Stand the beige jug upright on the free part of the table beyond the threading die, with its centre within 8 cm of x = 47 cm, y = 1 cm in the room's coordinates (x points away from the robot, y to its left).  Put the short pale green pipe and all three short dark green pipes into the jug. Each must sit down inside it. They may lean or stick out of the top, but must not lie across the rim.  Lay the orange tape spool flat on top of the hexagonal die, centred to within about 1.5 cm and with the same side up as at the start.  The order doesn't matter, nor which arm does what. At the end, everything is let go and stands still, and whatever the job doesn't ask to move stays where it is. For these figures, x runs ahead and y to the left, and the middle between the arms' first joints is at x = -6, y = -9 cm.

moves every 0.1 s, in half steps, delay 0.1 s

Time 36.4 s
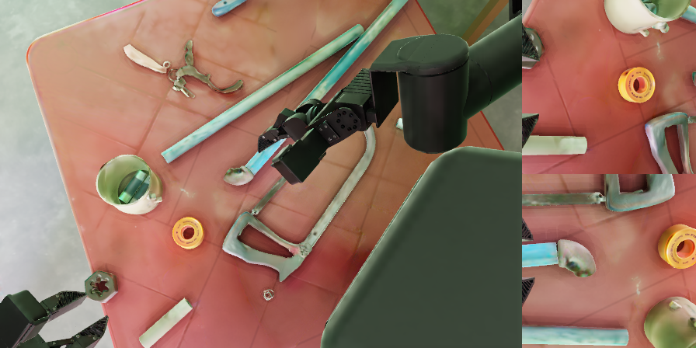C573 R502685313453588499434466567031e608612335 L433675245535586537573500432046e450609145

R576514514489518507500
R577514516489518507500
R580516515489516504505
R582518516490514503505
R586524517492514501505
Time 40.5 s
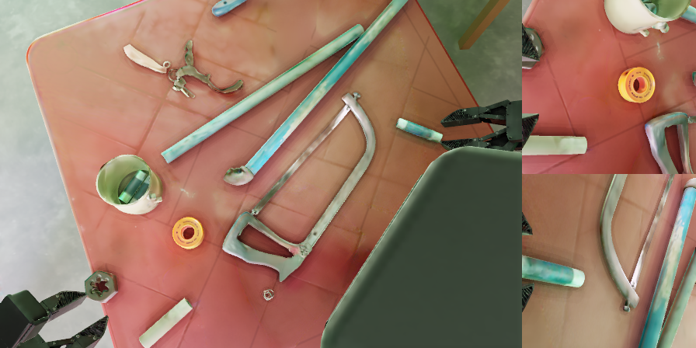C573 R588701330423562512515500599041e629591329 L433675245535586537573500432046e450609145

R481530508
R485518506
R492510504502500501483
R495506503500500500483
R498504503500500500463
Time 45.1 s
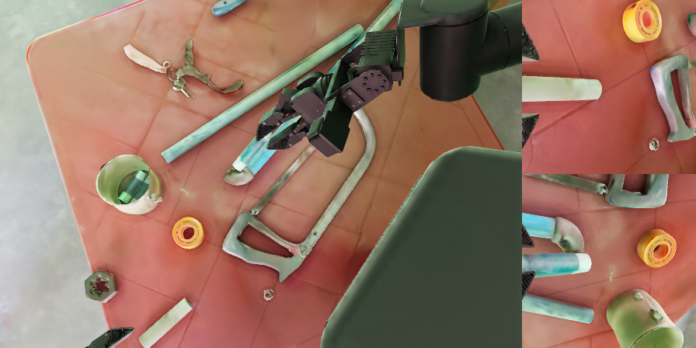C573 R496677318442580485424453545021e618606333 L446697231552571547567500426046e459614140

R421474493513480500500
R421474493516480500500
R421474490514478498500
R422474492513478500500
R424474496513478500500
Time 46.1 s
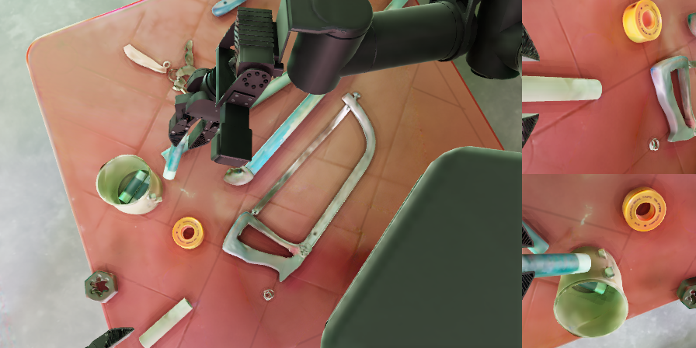C573 R461669313453587485412453501021e578625336 L446697231552571547567500426046e459614140

R427482495515478497500e410494494
R427484493515478497500e409490492
R427486493514480498500
R435496494515478497500
R444506494517476495500
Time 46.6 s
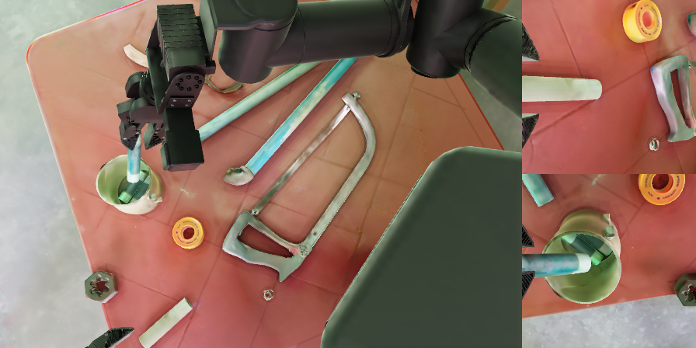C573 R444666311459590487413457478021e556622335 L446697231552571547567500426046e459614140

R459526490519472495500
R472538488522470495500
R481548485518476494500
R484542482514482496500
R492528488507488498500
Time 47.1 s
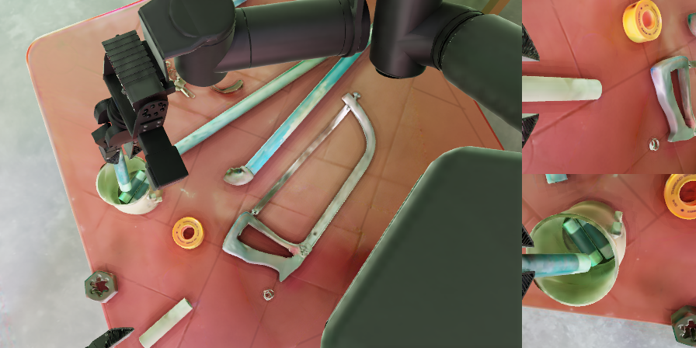C573 R436675307465594493419467452021e543618332 L446697231552571547567500426046e459614140

R492522488503494500500
R491522493
R493522487503498500500
R495518491
R498512493
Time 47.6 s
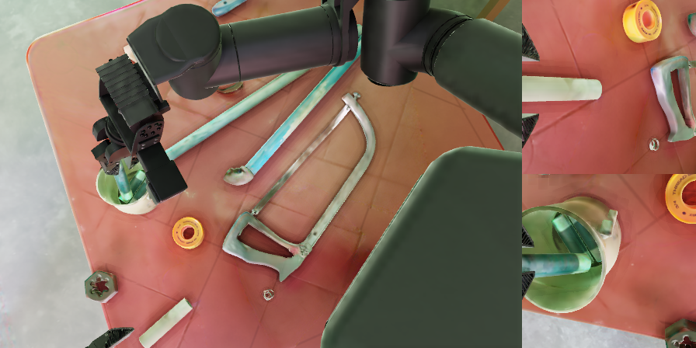C573 R434681305466594495421469447021e539618329 L446697231552571547567500426046e459614140

R498510496
R497510498
R495512496
R497512495
R498512496
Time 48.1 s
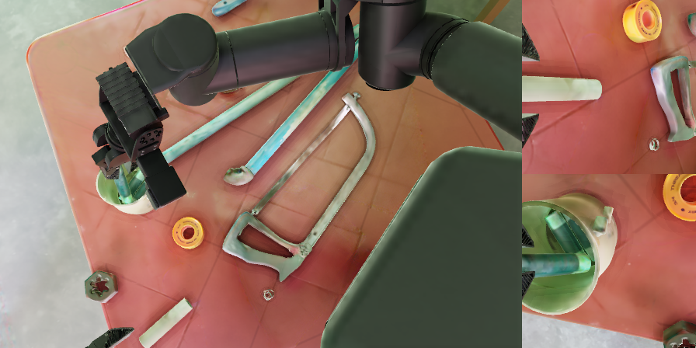C573 R433684304466594495421469447021e539619328 L446697231552571547567500426046e459614140

R498508499500500500514
R498504499500500500508
R498502499500498500505
Re499492504
hold
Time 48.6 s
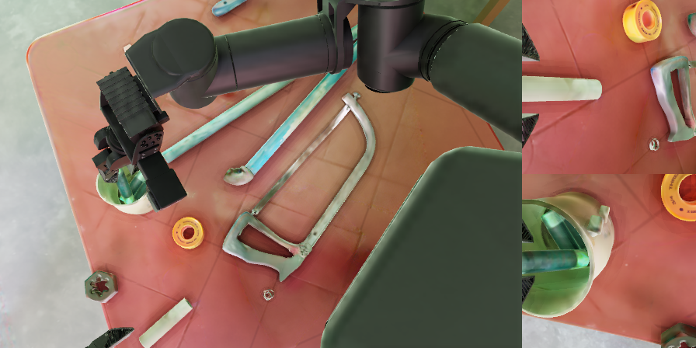C573 R433685303467594494421469447028e538619328 L446697231552571547567500426046e459614140

R500498503
R500498500
hold
hold
R500490500 L506518502
R500480500 L509534505
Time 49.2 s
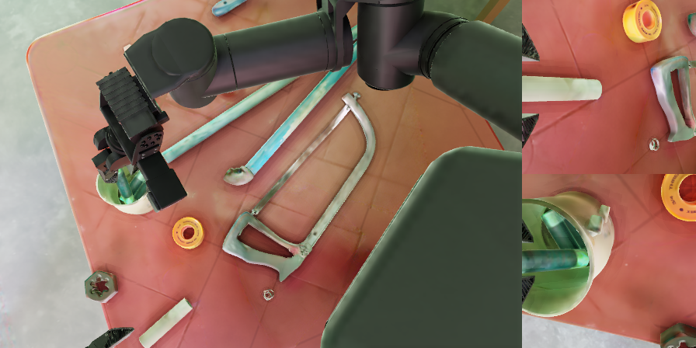C573 R433685303466594495421469446028e538618328 L446698231552571547567500426046e459615140

R498472499 L514540508500500497490
R497470500 L513540510500500497490
R497472500 L509530507500502500493
R499476502 L506518505
R500486500 L502508504500500500468
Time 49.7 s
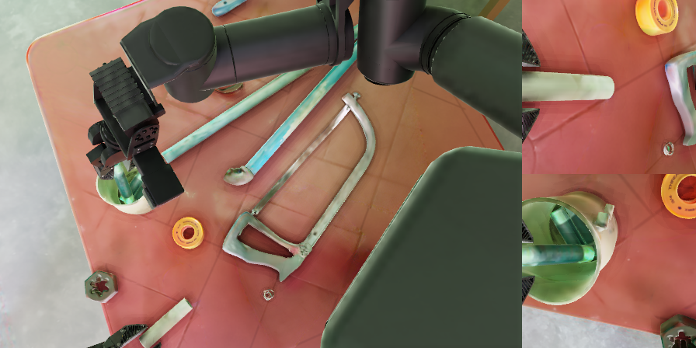C573 R433679303467594495421469446028e538617329 L448707232552571547567500426037e462622143

R500494500 L502504501498500499468
L500502500500500500477
L501502498500500500480
L501488498498500499480
L501476498498500499480
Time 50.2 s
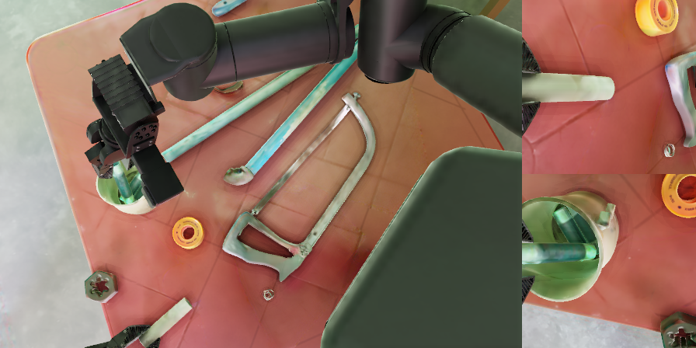C573 R433678303466594495422469446028e538616329 L449707233553571547567500426026e462622144

L498480499
L498482499
Re498490506 L501480498
Re498488506 L498480499
L500484500
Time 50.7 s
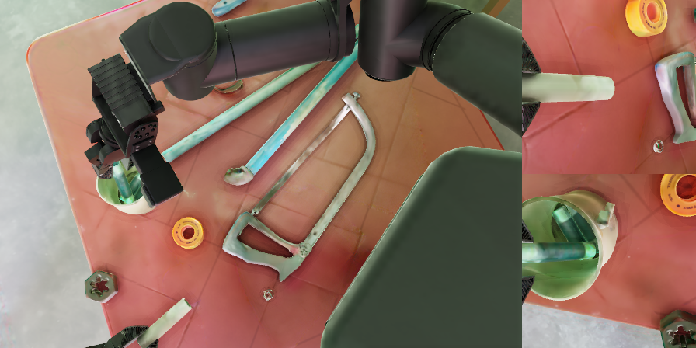C573 R433678303466594495421469447028e538616330 L449702233553571547567500425026e461619142

L499486502
L497486500
L498486499
L500486500
L500492500
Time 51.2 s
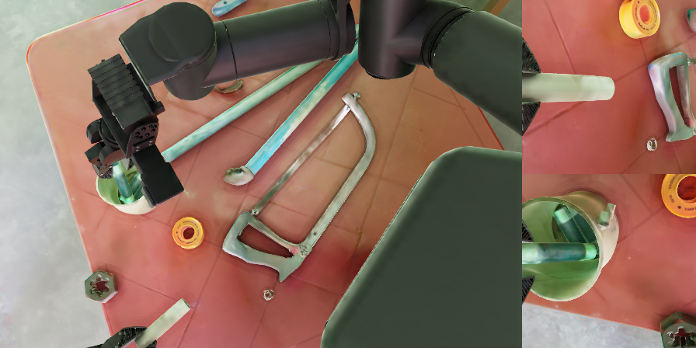C573 R433678303466594495422469446028e538615330 L449699233553571547567500425026e460617141

hold
hold
hold
R507492511 L494488513501504508504
R514486521 L490478528499508517500
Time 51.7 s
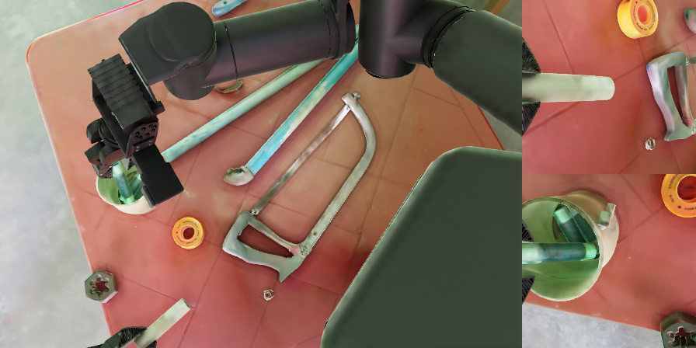C573 R434678303466594495422469446028e538615331 L449698233553571547566500425026e460616140

R519482533 L485466544500512526500
R524480537 L483458553502514530500
R526482538 L485456554501514531500
R526484538 L486458556501514531500
R524486534 L488456557501516531500
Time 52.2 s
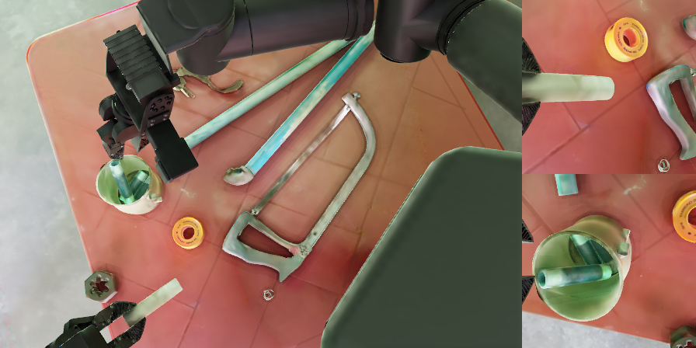C573 R439674311466594494422469446028e544613335 L444690244538583541557514419026e456614143

R522486533 L489456558501516531500
R521488532 L488456560501516531500
R519488531 L488456560502516530500
R517488527 L488454560502516530500
R516488525 L487456558501516531500
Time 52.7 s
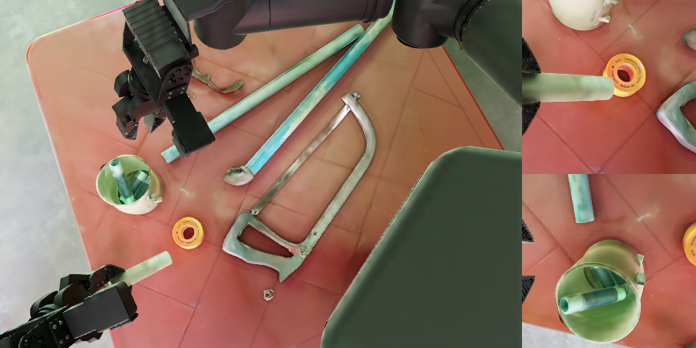C573 R444671319467594495421469446028e550611339 L440680257518591537539528412026e452618151

R515490522 L488456560501516531500
R515490522 L488456560501516531500
R513492518 L489456558501516531500
R511492519 L489456558501516531500
R509492515 L489456558501516531500
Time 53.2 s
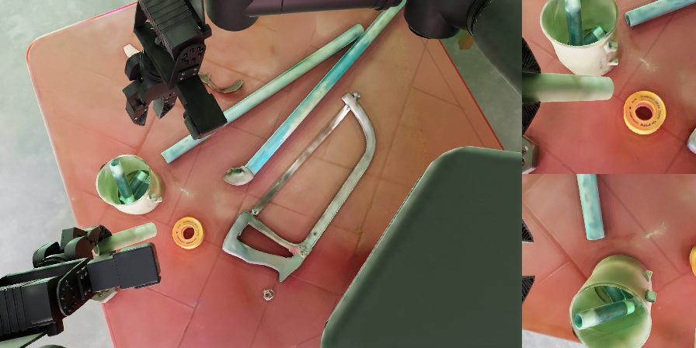C573 R448669324467594495421469446028e554609341 L436670271495594535518535408026e447623164

R507492513 L488458560501516531500
R507494511 L487464558501516531500
R505496509 L487470558499516533500
R504496508 L487478558498516534500
R505496507 L487486561499518533500e482488552
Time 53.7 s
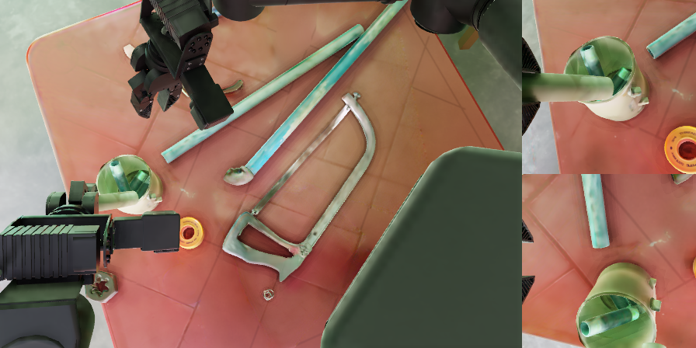C573 R450668327467594495421469446028e555608342 L431660285472589537494537407026e443625178

R502496504 L498500550499516530500e488492541
R500498503 L507510539499512527500
L530530527497512520500
L539542516498510516500
L537554509498508512500
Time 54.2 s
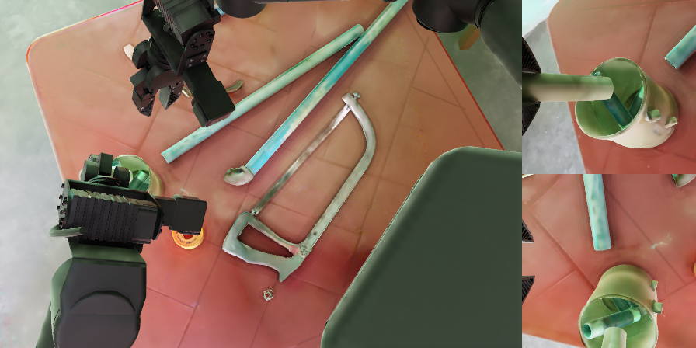C573 R451667328467594495421469446028e556608343 L432662296456580541475533409026e443626186

L529554502498506509500
L516536500498504506500
L512530502
L506528502
L506530499499500502500
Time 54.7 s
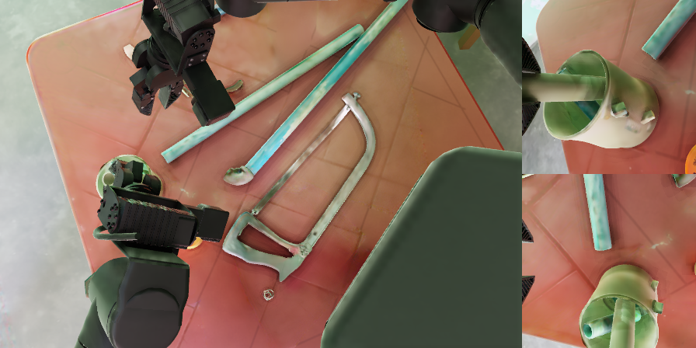C573 R451667328467594495421469446028e556608343 L436672297452577542470531410026e446630187

L504524501
L504516501
L503512500
L503512500
L503516500
